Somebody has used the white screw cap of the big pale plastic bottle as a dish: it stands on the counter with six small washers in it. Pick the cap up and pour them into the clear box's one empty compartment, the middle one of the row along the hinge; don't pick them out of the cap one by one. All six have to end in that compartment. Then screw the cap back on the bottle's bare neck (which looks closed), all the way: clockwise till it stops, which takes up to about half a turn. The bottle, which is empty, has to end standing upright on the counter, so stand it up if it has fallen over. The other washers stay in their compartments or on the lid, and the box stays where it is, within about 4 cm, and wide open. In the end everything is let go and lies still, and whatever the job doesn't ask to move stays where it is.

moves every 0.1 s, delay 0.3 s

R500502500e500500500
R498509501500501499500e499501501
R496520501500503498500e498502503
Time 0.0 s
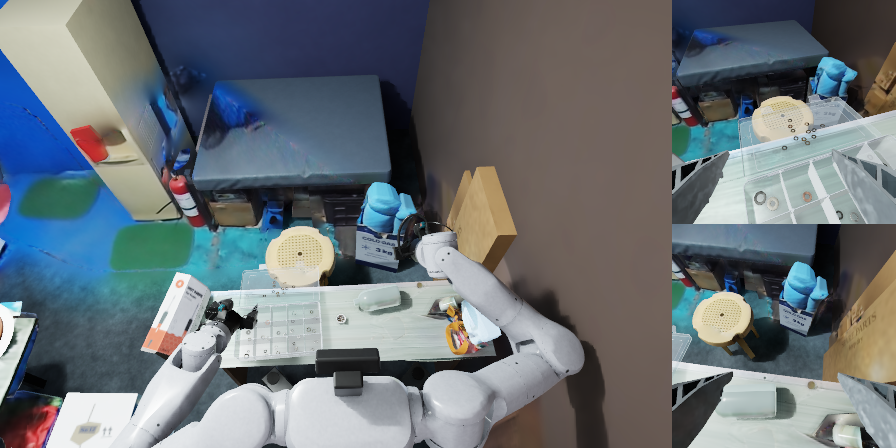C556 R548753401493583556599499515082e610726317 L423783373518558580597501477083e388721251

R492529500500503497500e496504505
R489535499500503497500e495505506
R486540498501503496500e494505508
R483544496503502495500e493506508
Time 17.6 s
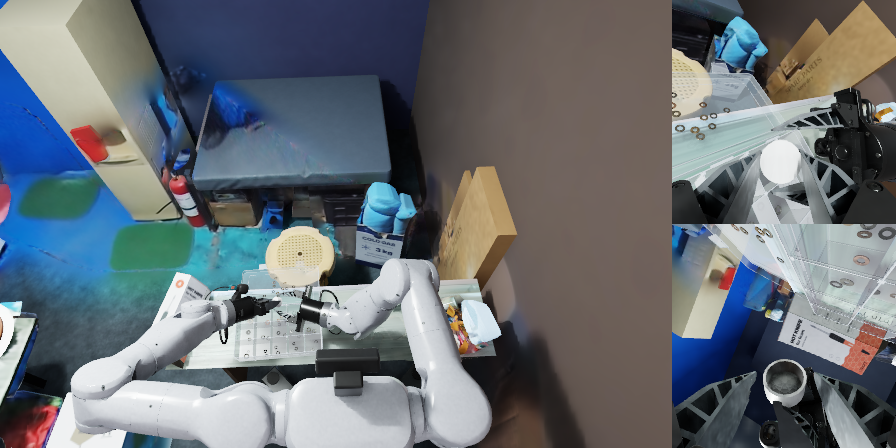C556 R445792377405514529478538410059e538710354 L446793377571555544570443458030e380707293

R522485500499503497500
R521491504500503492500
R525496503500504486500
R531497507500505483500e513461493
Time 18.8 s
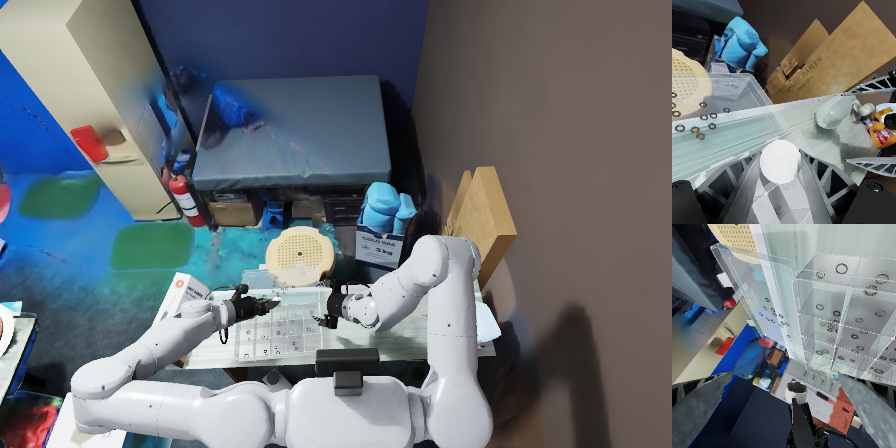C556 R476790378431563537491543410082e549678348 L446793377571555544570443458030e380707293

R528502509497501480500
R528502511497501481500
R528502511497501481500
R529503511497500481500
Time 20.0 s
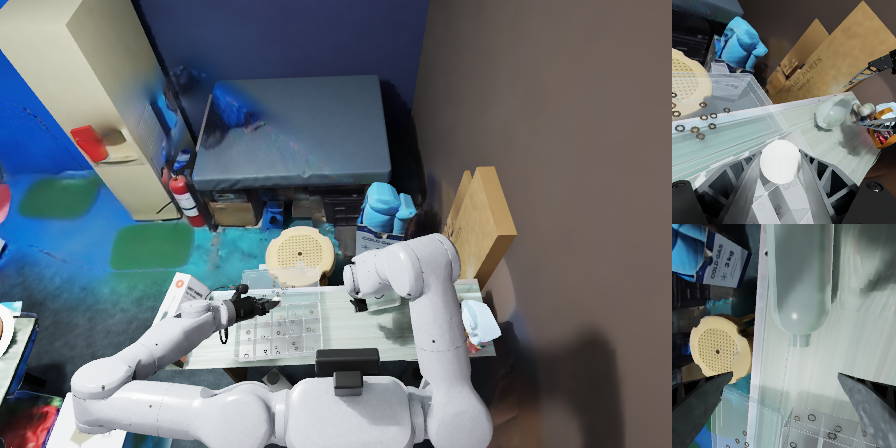C556 R508797386496597523517524404082e534667339 L446793377571555544570443458030e380707293

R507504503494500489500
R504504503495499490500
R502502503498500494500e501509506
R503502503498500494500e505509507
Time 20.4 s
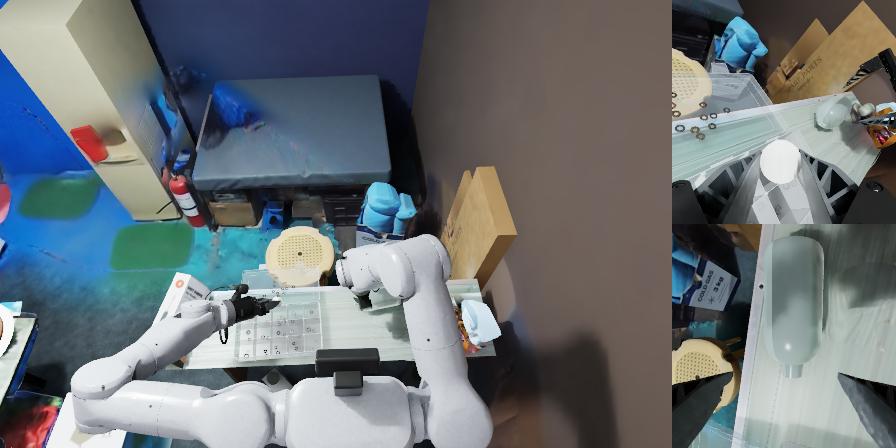C556 R514798387514598516520513403082e531670341 L446793377571555544570443458030e380707293

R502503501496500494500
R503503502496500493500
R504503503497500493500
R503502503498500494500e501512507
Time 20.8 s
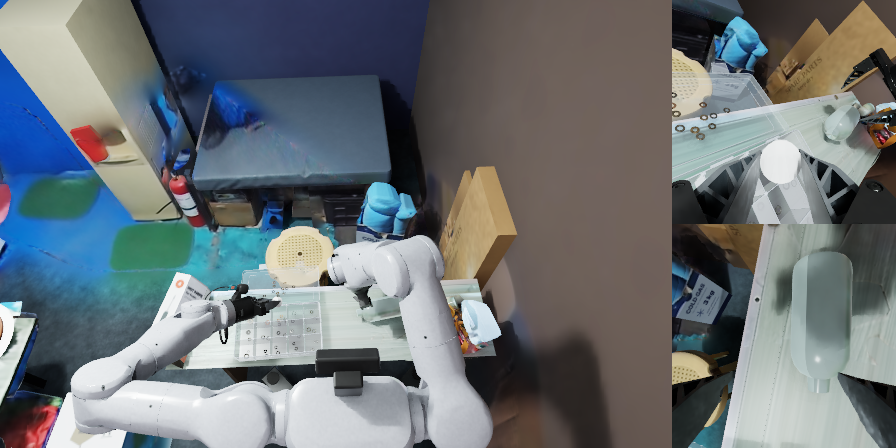C556 R515799387524597511522506403082e528674343 L446793377571555544570443458030e380707293

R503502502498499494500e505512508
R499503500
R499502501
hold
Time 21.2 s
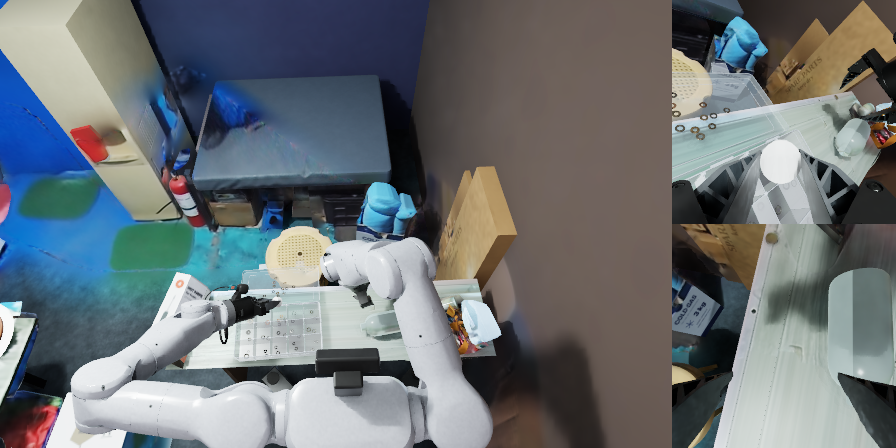C556 R517800388533594508523500403082e526678344 L446793377571555544570443458030e380707293

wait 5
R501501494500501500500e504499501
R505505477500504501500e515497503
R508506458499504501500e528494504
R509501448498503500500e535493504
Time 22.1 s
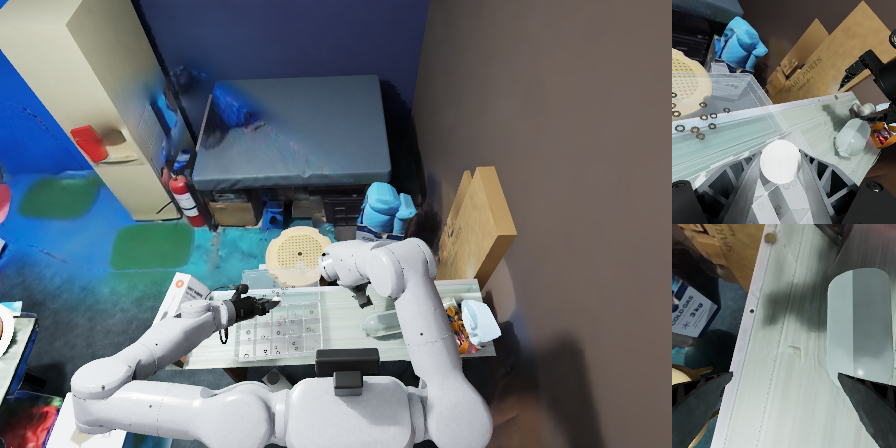C556 R517800388534594508522500402082e529679346 L446793377571555544570443458030e380707293

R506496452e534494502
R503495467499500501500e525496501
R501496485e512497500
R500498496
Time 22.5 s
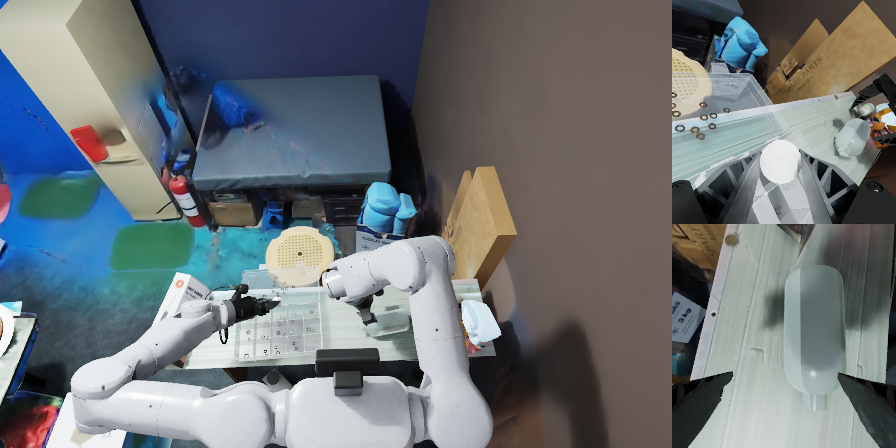C556 R521801371534594506518500402082e538677347 L446793377571555544570443458030e380707293

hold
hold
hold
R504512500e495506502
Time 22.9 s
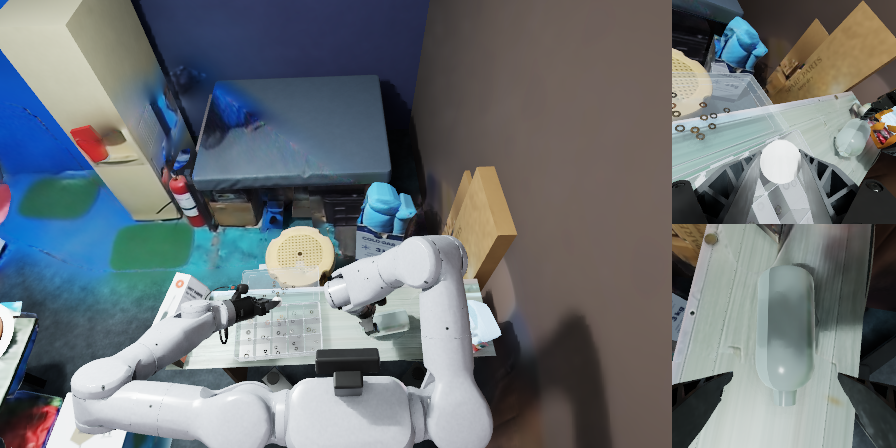C556 R521801367534594506518500402082e541678348 L446793377571555544570443458030e380707293

R514538501e485520508
R523558501e476532511
R521549499e478530508
R511524499e488516504
R503507500
hold
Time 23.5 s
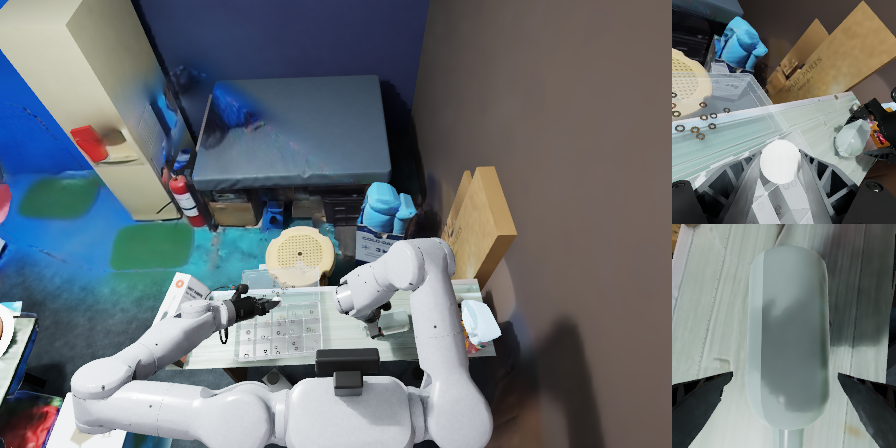C556 R528817368533594506518500402082e537684350 L446793377571555544570443458030e380707293

hold
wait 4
R500500500500500500460
R500500500500500500460
R500500500500500500460
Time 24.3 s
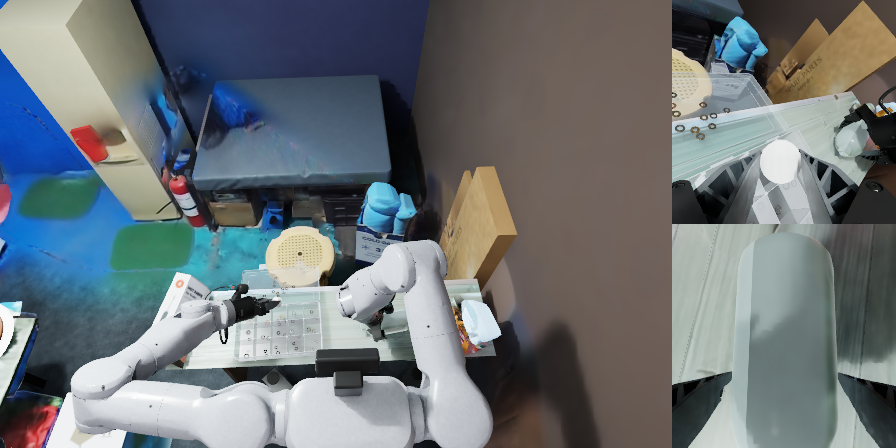C556 R528819368534594506518500402082e535687350 L446793377571555544570443458030e380707293

R500500500500500500460
R500500500500500500460
hold
hold
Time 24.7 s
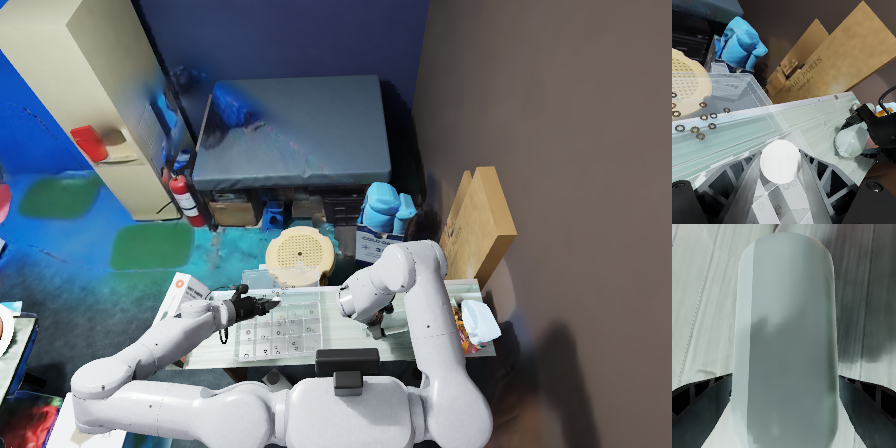C556 R528819368534594506518500402070e535687350 L446793377571555544570443458030e380707293

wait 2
R500495500
R500490500501500501490
R500483501505502504490 L502499499
R499480503508505507490 L505499499
R500481503510507510490 L510498499499499502490
R500484504512508512490 L513497500499498503490
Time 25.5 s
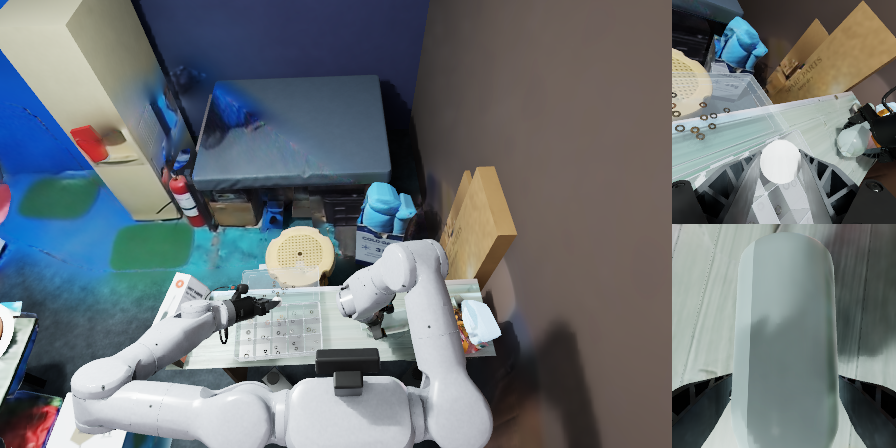C556 R528816368531595508517503402070e537684350 L447793377571555544570443458030e380707293

R502486502511508514490 L520493500499499504490
R501487501510508514490 L523493499498498505490
R503487501510509514490 L529491498498498505490
R502488502510509514490 L531492497498499506490
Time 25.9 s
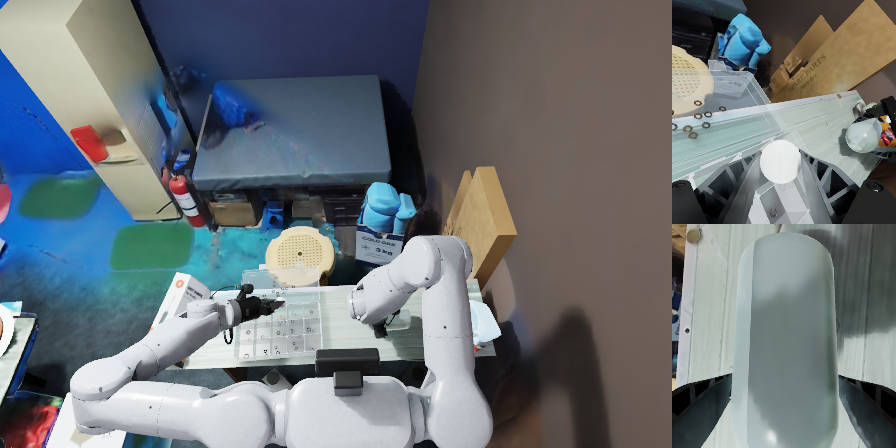C556 R528810370516596521506520402070e548678348 L451793377567559545574445461030e380707293

R503489502509509515490 L533492497498499507490
R502489502509508515490 L533491497498499507490
R503489502509508516490 L534491496498499506490
R502489502508508516490 L533492497499499507490
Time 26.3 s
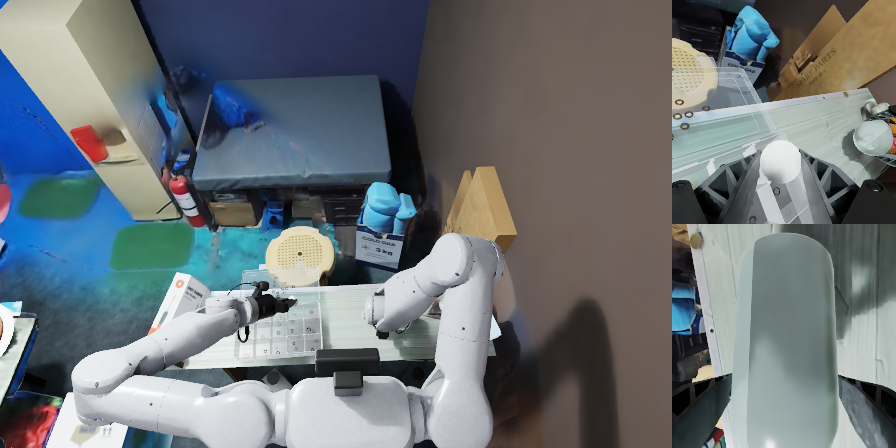C556 R528806371499594533490532406070e562676345 L462790377559567545581451467030e382704298

R503490502507509516490 L533493496498499507490
R502490502507508517490 L534493495498499507490
R502492502506507517490 L533493496498499507490
R503492502506508517490 L534493495498499507490
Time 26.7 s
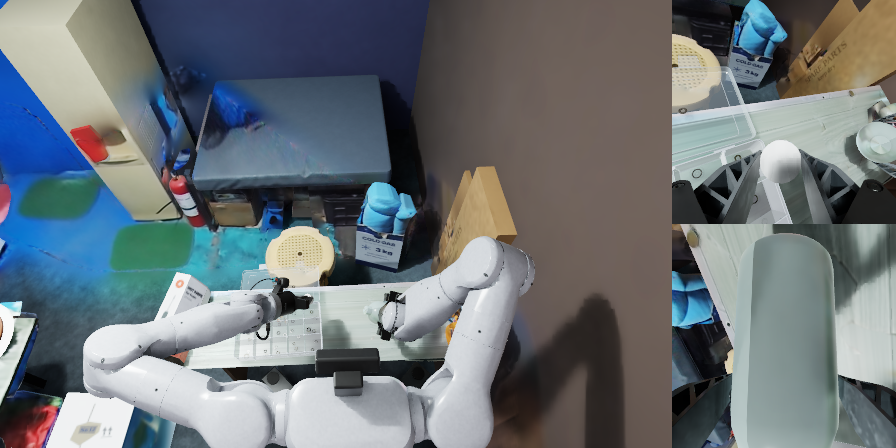C556 R528802372482588544472538412070e575677342 L474787377550574545586458472030e387698310

R502493502506507518490 L533493496498499507490
R502496500504507518490 L534493496498499507490
R503497501504507518490 L533493497498499507490
R503496503504506518490 L533493497498499507490
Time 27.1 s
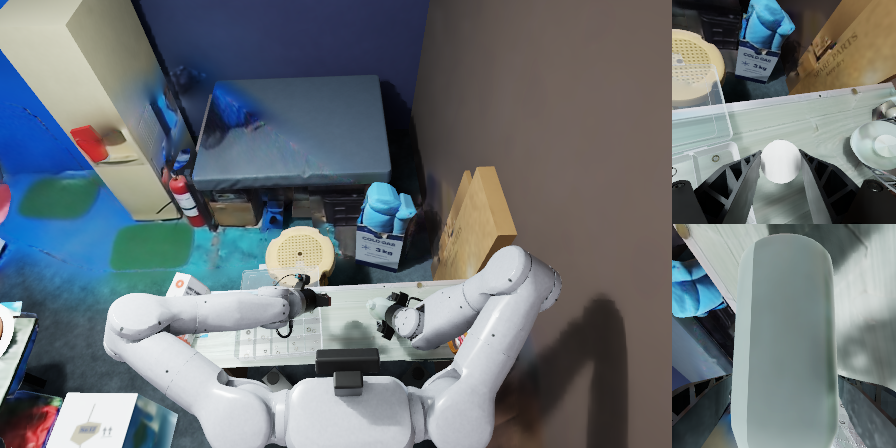C556 R528799373465577554455536418070e587681337 L486785376541580544591466477030e396693325

R505496503503505518490 L533494498498498507490e544485527
R504496503503505518490 L533494498498498507490e546487524
R504496503503505519490 L533494499499499507490
R503497502502504519490 L533495499499499507490
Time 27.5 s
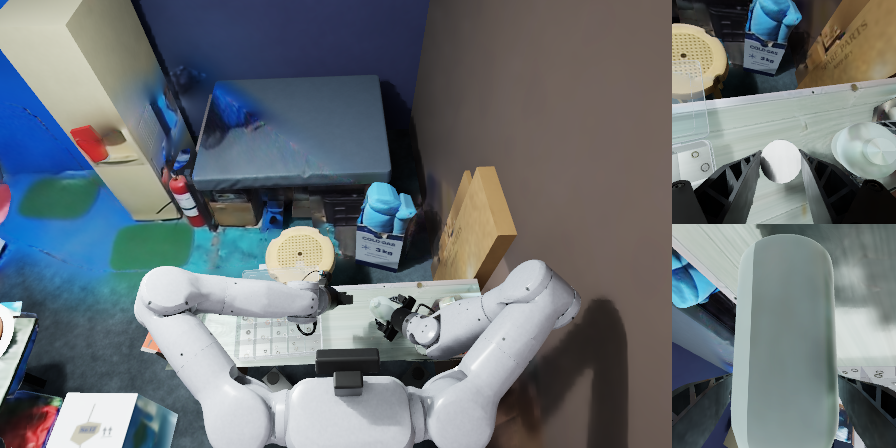C556 R527797373450563559442526423070e597688332 L498783375531586541595475483030e411688337

R504506503502504519490 L533497498498498507490
R503512503502503519490 L534498498498498507490
R503519501501502514490 L533498498498498507490e540512513
R502519500500501510490 L530499498498498506490e535515511
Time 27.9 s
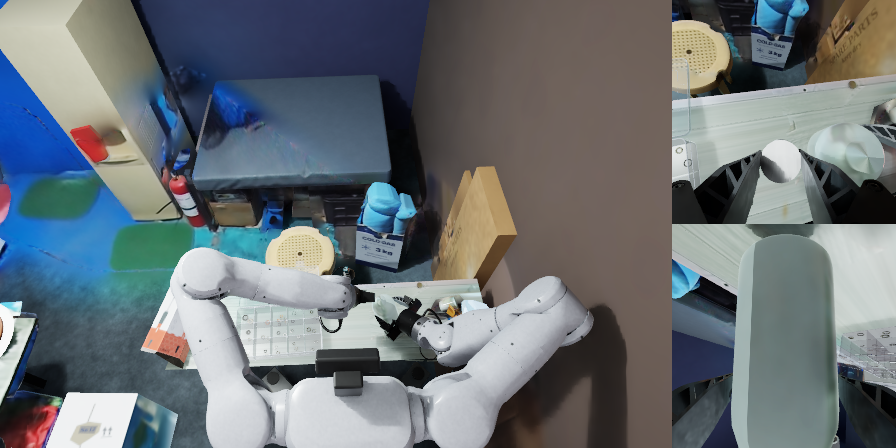C556 R528795375438545564433511427070e603697328 L510781375519590539598485487030e428686345

R500513499500500506490 L522500496498499503490
R500509499e507515491 L517500497499499503490
R499505501e509512488 L515500499499499504490
R502504502 L516500499499499503490e518510503
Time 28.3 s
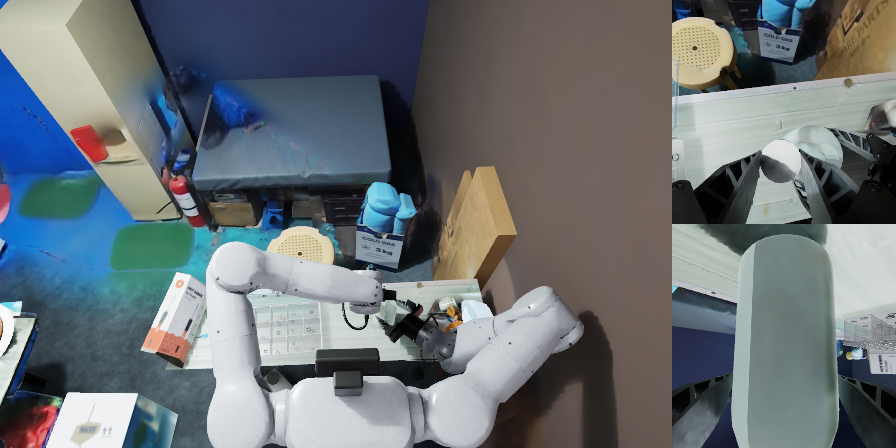C556 R529802375433535565431500428070e605708328 L521781375511592537599492490030e442689350

R500502501 L511500499e511510503
R499501501 L509500498499499501490
R500501501e505505491 L507500499
R500502501e506506490 L507500499499500502490
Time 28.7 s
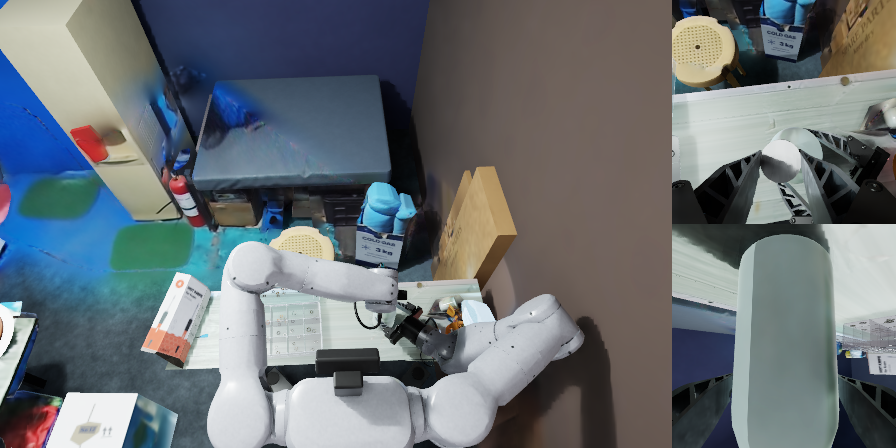C556 R529804375432534565431500428070e607712326 L526781375506593536600496491030e449690351

R502502500 L506500499
R502502500 L506499500
R502502500 L505500499499499501490
R502502500 L505500499
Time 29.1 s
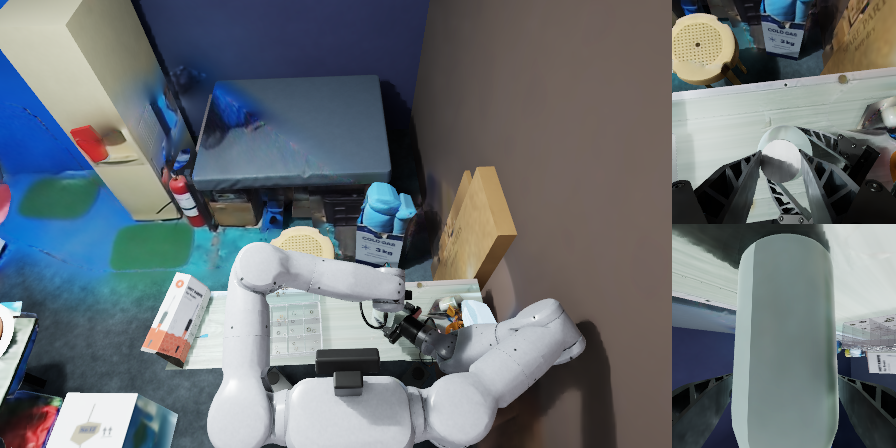C556 R528804375432533565431500428070e608713324 L529781375504594535600499492030e452691351

R502502500e505504492 L504500499
R502502500e504504492
R502502500
R502502500
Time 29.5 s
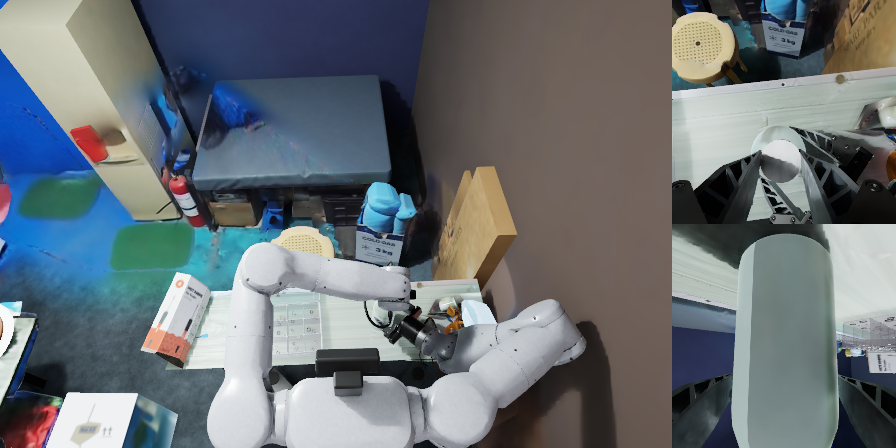C556 R528804375432533565431500427070e608713323 L530780375503594534600499493030e454692351

R502502500
R502502500
R502502500
R501502500
R501502500
R502502500 L500502500
R502502500 L499504499
R502502500 L498506499
R502502500 L497506499
R502502500 L497506499
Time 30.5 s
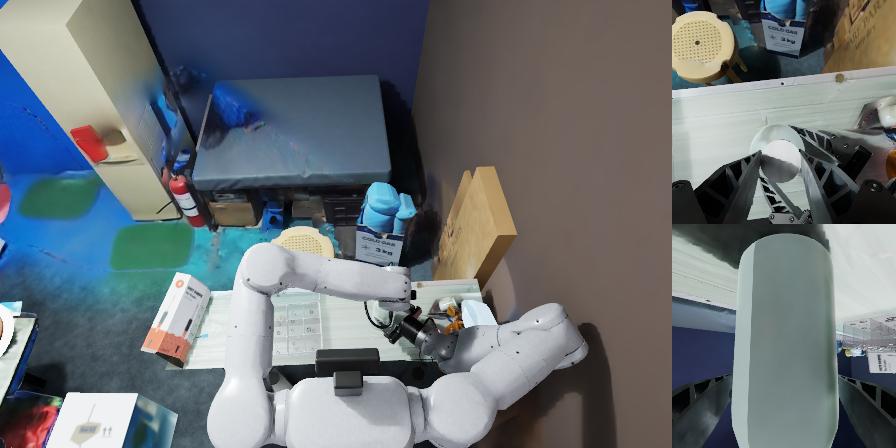C556 R528804375432533565431500428070e609714322 L530781374503594534600499493030e455692351

R502502500 L497506500
R502502500 L497507500
R501502500 L497506500
R501502500 L498506500
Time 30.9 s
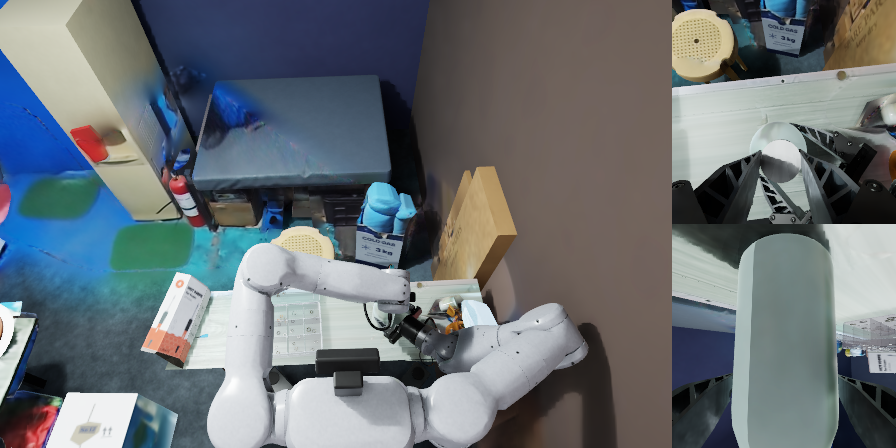C556 R528804375432533565431500428070e609714322 L530783373503594534600499493030e455693352

R502502500 L499507501
R502502500 L499507501
R502502500 L499505501
R502502500 L499505501
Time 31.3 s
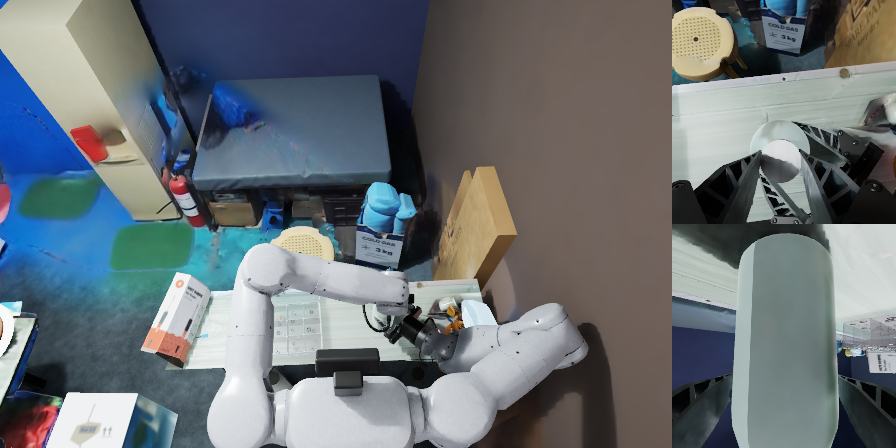C556 R528804375432533565431500428070e609714322 L529785373503594534600499493030e455694352

R501502500 L500506500
R501502500 L500507500
R502502500 L500505500
R502502500 L500504500
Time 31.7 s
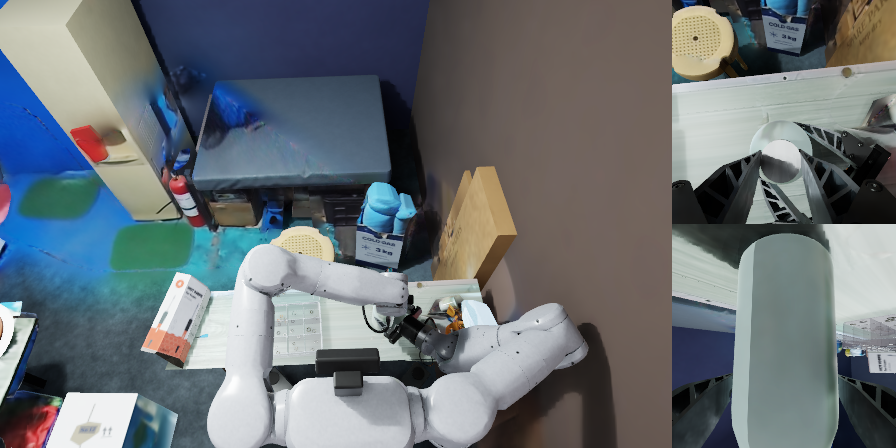C556 R528804375432533565431500428070e609714322 L529787374503594534600500493030e455695352

R502502500 L500505500
R501502500 L500506499
R501502500 L500505499
R501502499 L500500500
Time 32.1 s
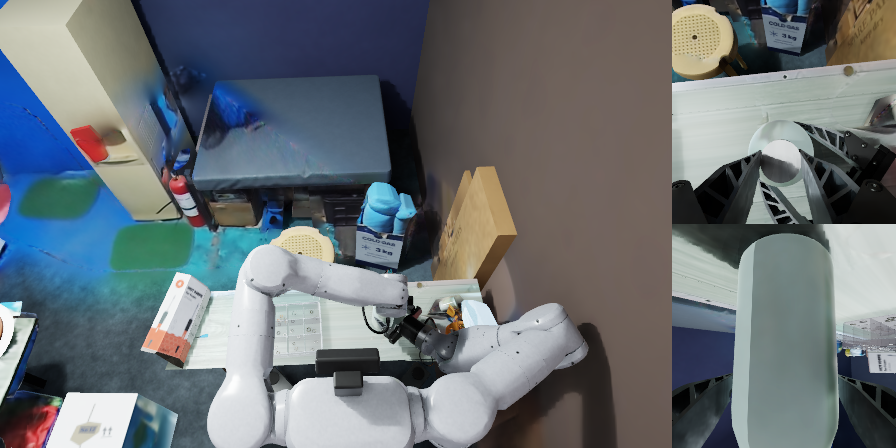C556 R528804376432533565431500428070e609714322 L529788374503594534600500493030e455696352

hold
hold
hold
L500501500500501500490
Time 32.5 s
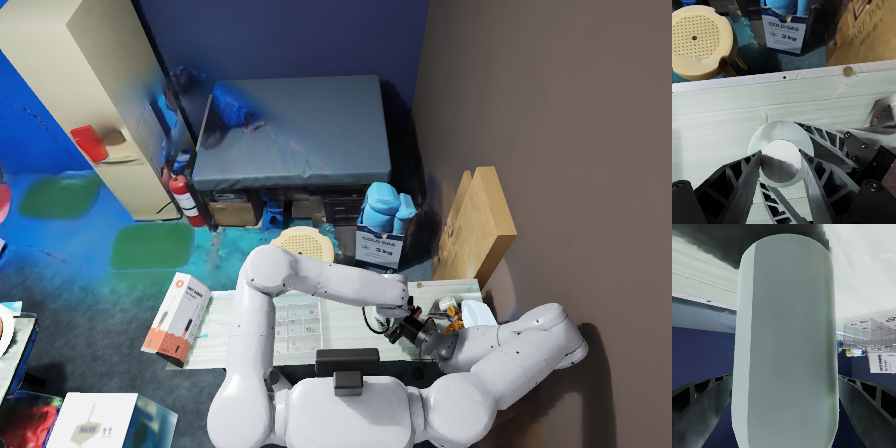C556 R528804376432533565431500428070e609714322 L529788374503594534600500493030e455696352

L500502500500502500490
L500503501500510500490
L501503501500518500490
L500503501500520499490
L499502501501520499490
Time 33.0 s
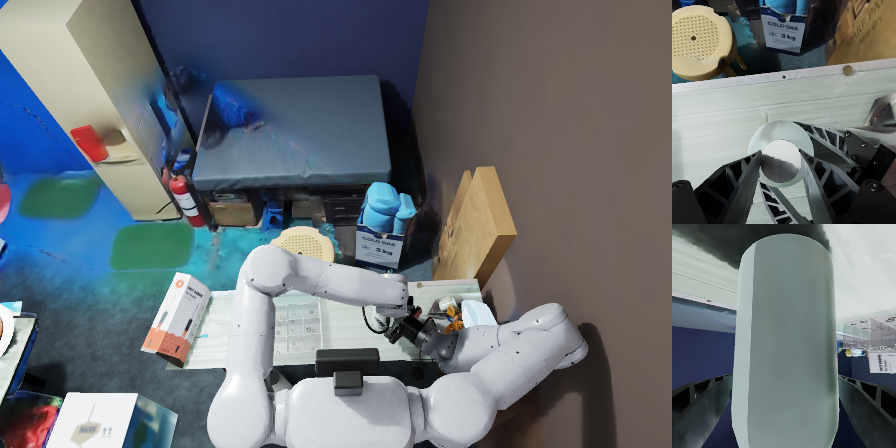C556 R528804376432533565431500428070e609714322 L530789374505594534599500487030e454695352

L498502501501519500490
L498502501500519500490e496484496
L499502502500519500490e498481495
L498502502501520500490
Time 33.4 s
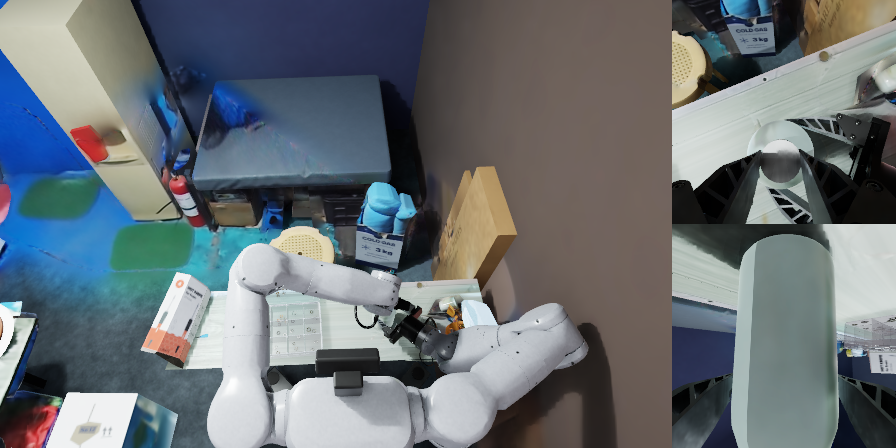C556 R528804376432533566431500428070e609714322 L530789374515594532591500458030e450693351

L498502502501519500490
R500501498 L498502501500518501490e499489496
R500501498 L498502501500519501490e502487496
R499501498 L498502501500520501490
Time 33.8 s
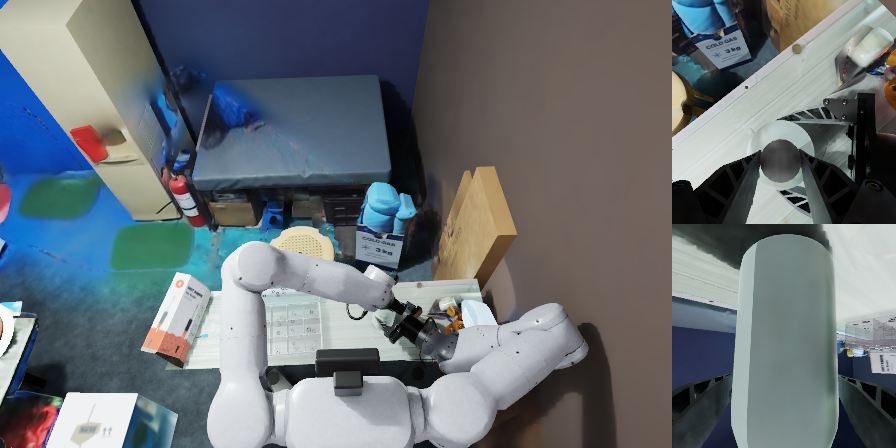C556 R529804376432533566430500428070e609714322 L530789374524594526575500434030e449688350

R499501498 L498502501500519501490
R499501498 L498503500500518501490
R499501498 L498503500500519500490
R499501498 L498502500500519500490e503494498
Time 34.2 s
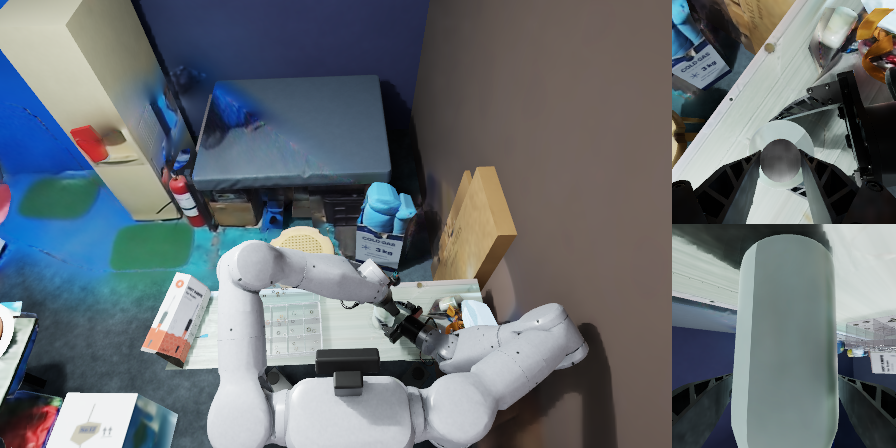C556 R529804376433533566430500428070e609714322 L530789374529594519553500415030e448685349

R499501498 L499502500500518500490e507493497
R499501498 L499503500500519501490
R499501498 L499503500500520501490
R499501498 L499503499500520501490
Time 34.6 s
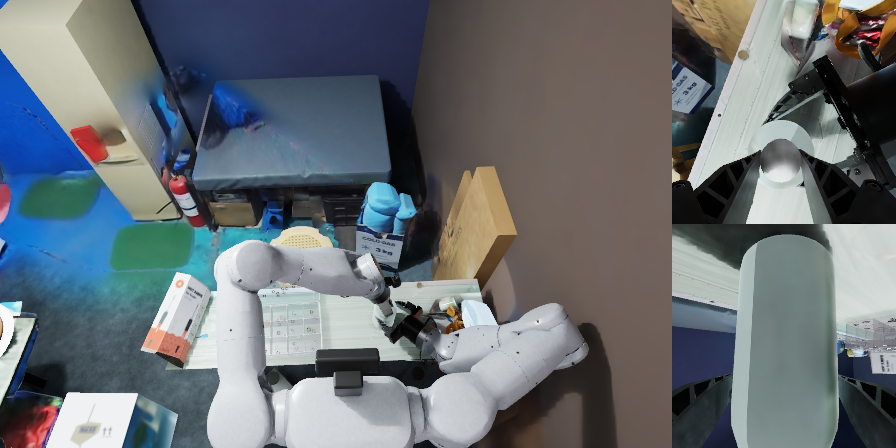C556 R529804376433533566430500428070e609714322 L530789374534594510527500404030e448684349

R499501498 L499504499500519501490
R499501498 L499505499500519501490
R499501498 L499504498500519501490
R499501498 L499504498500519500490
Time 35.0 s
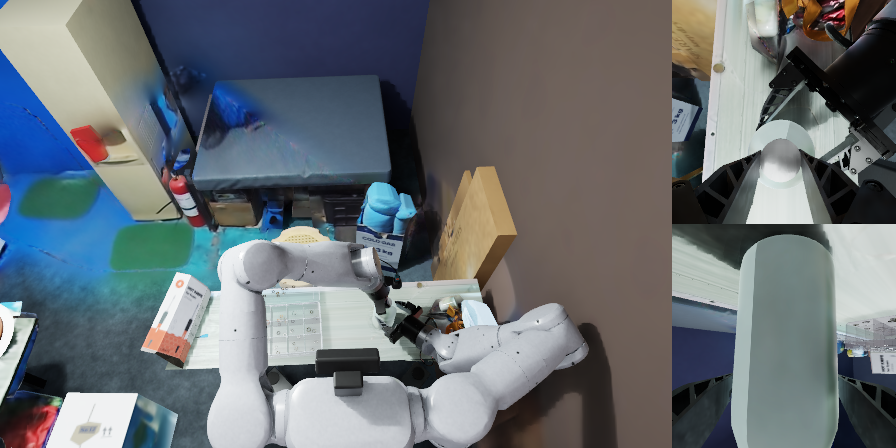C556 R529804376433533566430500428070e609714322 L530789374535594500499500400030e451683349

R499501498 L500500500500500500490
R498501498 L500500500500500500490
R498501498 L500500499500505500490
R499501498
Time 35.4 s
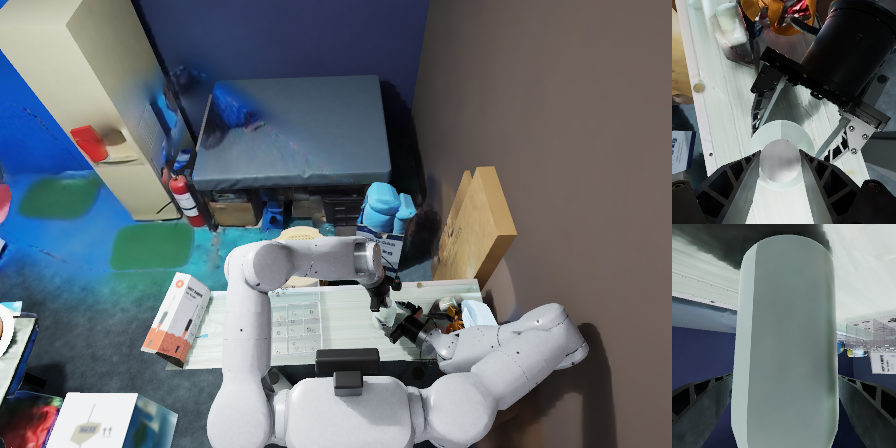C556 R529804376433533566430500428070e609714322 L530790374534594494483500402030e454683348

R499501498
R499501498
R499501498 L500500500501505500490
R499501498 L500500499501509500490
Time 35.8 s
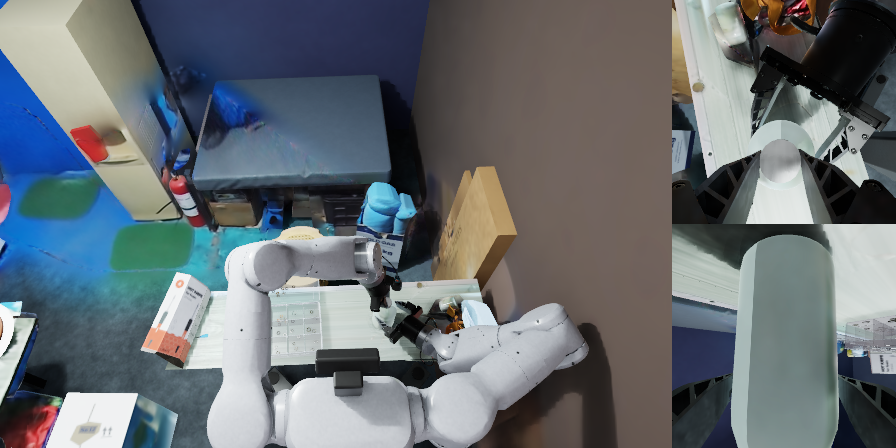C556 R529804376432533566430500428070e609714322 L530790374534594493479500402029e454683349

R499501498 L500500500500500500490
R499501498 L500500500500500500490
R499501498
R499501498
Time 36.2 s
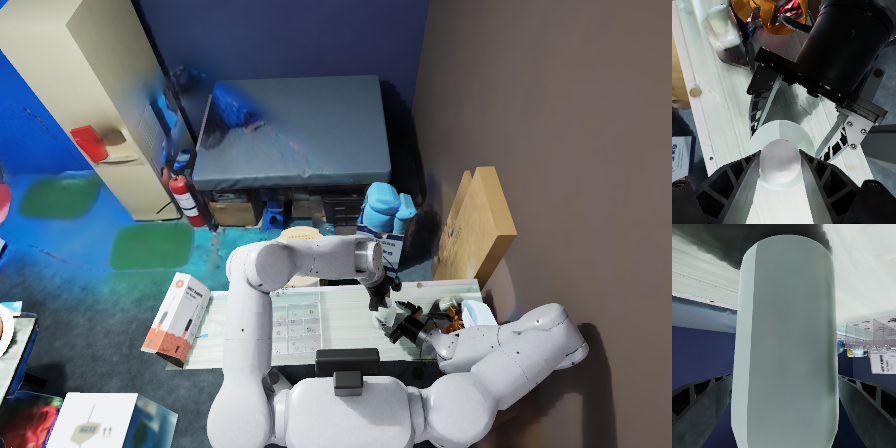C556 R529804376432533566430500428070e609714322 L530790374533594492474501403030e455683348

R499501498
R499501498
R499501498 L500500500500500500516
R499501498 L500500500500500500516
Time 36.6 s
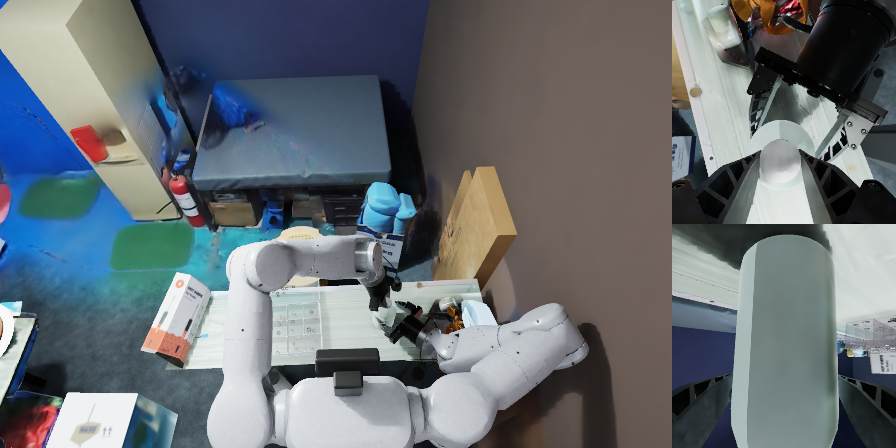C556 R529804376432533566430500428070e609714322 L530790374533594491473501404029e455683348

R499501498 L500500500500500500514
R499501498
R499501498
R499501498
R499501498
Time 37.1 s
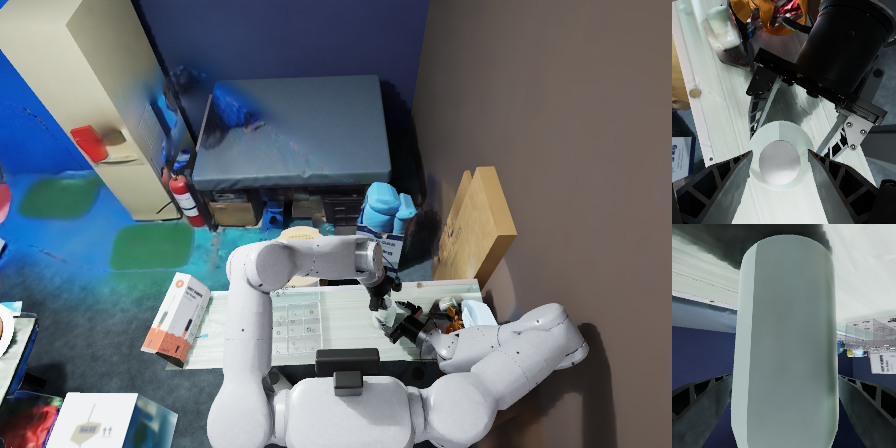C556 R529804376432533566430500428070e609714322 L530790374534594491473501404044e454682348

R499501498 L499485501
R499501498 L498470501
R499501498 L498461503
R499501498 L496462503
R499501498 L497477502
R499501498 L499491502
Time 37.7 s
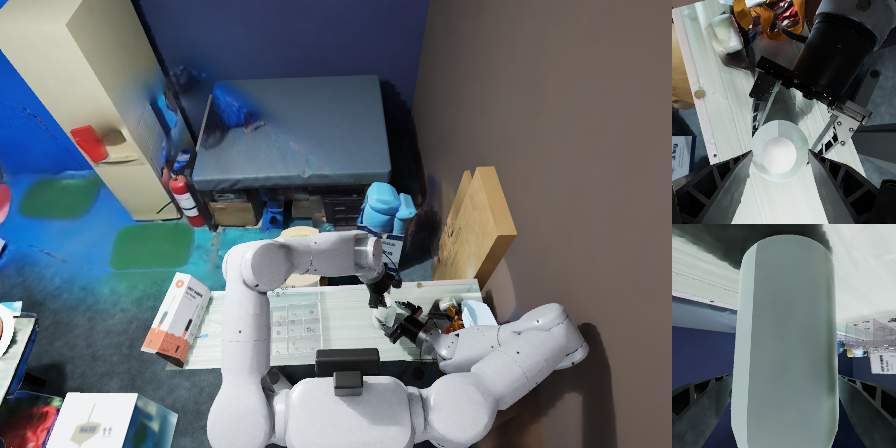C556 R529804376432533566430500428070e609714322 L529781374533594491473500404044e453678347

R499501498
R499501498
R499501498
R499501498
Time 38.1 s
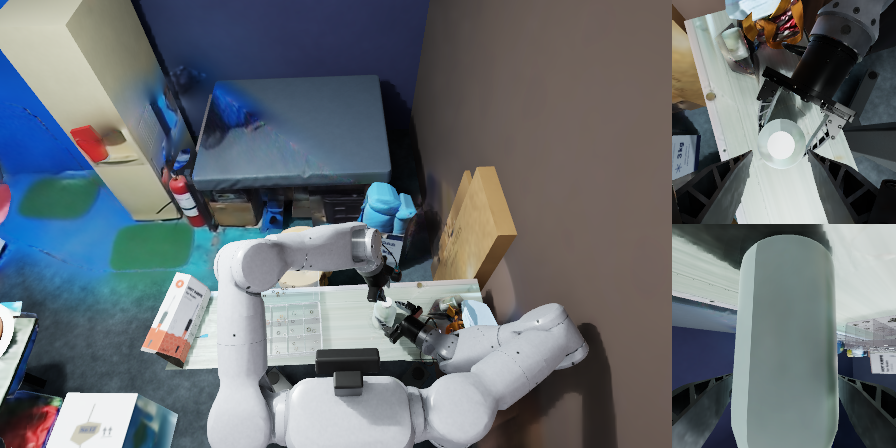C556 R529804376432533566430500428070e609714322 L528775374533594491473501404044e451674345

R499501498
R499501498
R499501498499500500514
R499501498499500500513
R499501498499500500511
R497498500
R498498501
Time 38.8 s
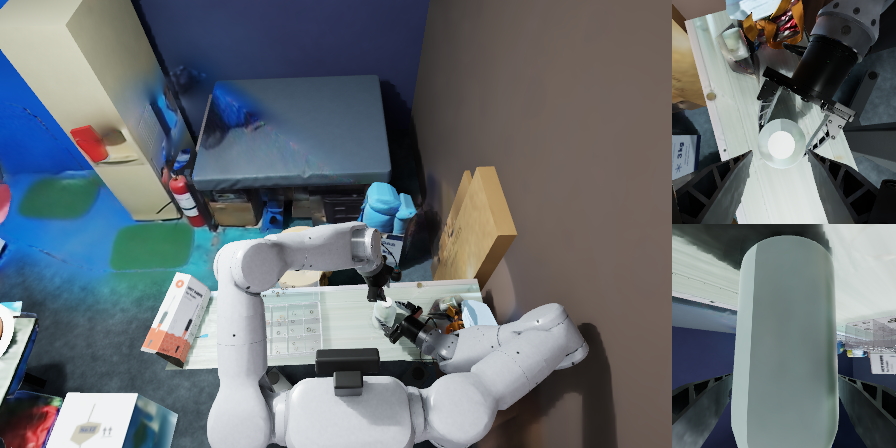C556 R529805375433535566430500428081e609714322 L528775375533594491473501404044e451674344

R498499500
R499499500
R509490490
R519481481
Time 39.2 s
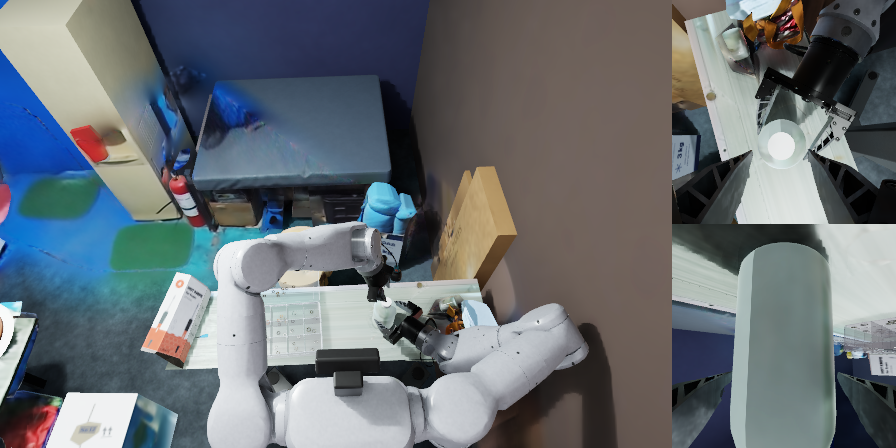C556 R529805375433534565430500428082e610713320 L528775375533594491473501404044e451674344

R527477478
R528474480
R519482491
R509489504503504502500
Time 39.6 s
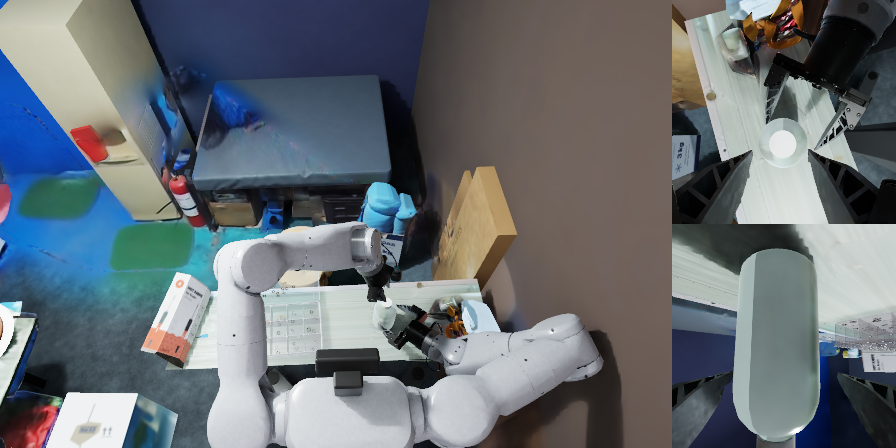C556 R534800368431535563432499427082e614711310 L528775375533594491473501404044e451674344

R501496503
Re500501498
hold
hold
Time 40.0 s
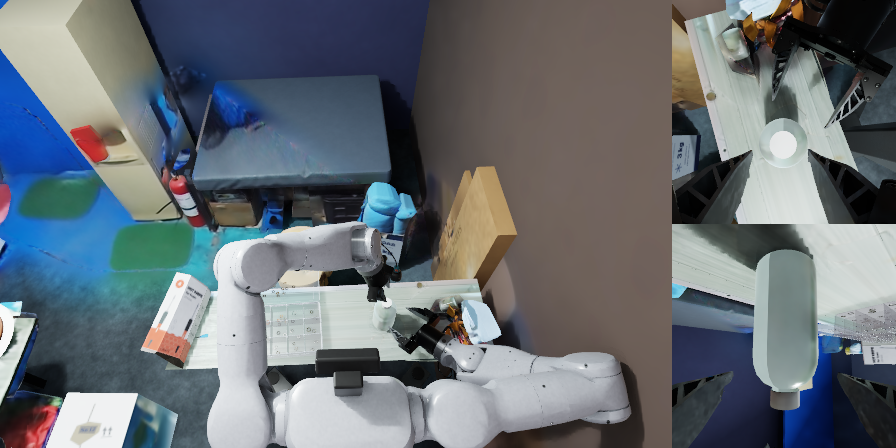C556 R539795366432534566430500428082e619710296 L528775375533594491473501404044e451674344

hold
hold
hold
hold
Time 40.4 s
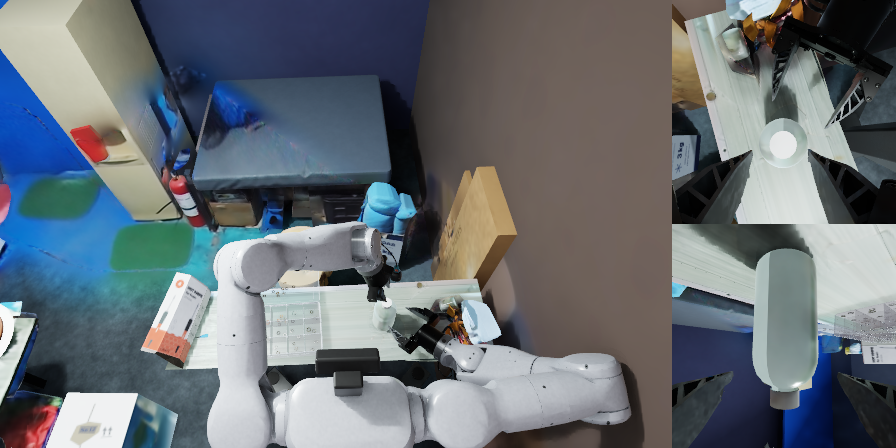C556 R539795366432534566430500428082e619710295 L528775375533594491473501404044e451674344

hold
hold
hold
hold
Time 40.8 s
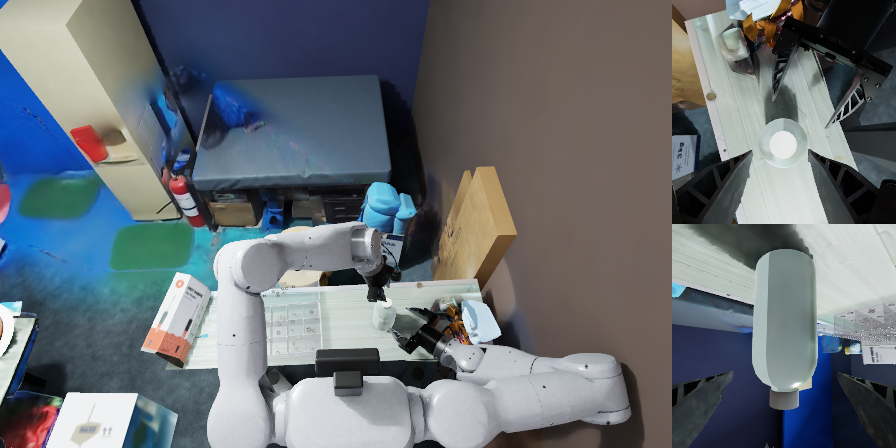C556 R538795366432534565430500428082e619710295 L528775375533594491473501404044e451674344

hold
hold
hold
hold
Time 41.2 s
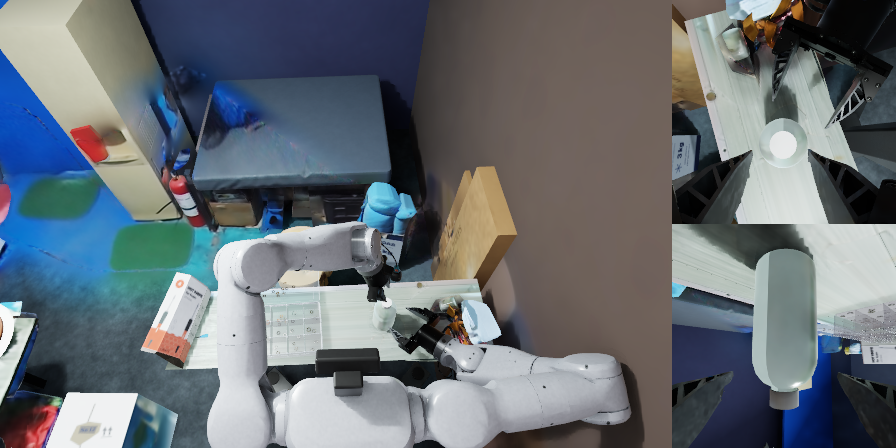C556 R538795366432534565430500428082e619710295 L528775375533594491473501404044e451674344

done
